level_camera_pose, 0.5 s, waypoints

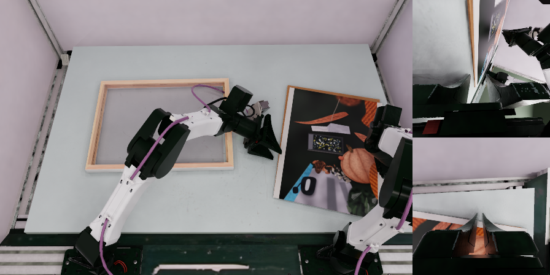R 521 910 403, 72 69 -7, -6 -4 -100, 11. L 186 915 477, 87 45 -21, 45 -89 -6, 40. Camera 942, -2 87 50, 100 2 0
R630728351572569493494496400011 L547729369587545479545411494040

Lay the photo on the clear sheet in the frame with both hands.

R625731353572569495495498400010 L548731370587545480544411492041
